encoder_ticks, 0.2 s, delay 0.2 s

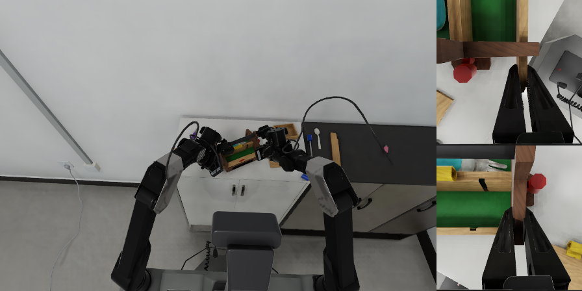R joints 25 125 -86 2 0 -3, 489 -104 76, 65 33 -68, 45 -89 0, 10. L joints -30 127 -102 37 -14 30, 396 55 63, 22 -43 -88, -89 -46 0, 7. Camera -84 50 927, 56 2 -83, 3 -100 0
2328,3469,1070,2067,2048,2015,10,1702,3492,890,2472,1888,2387,7

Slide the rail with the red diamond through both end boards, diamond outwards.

2328,3478,1049,2103,2048,2015,0,1693,3514,845,2492,1891,2380,3
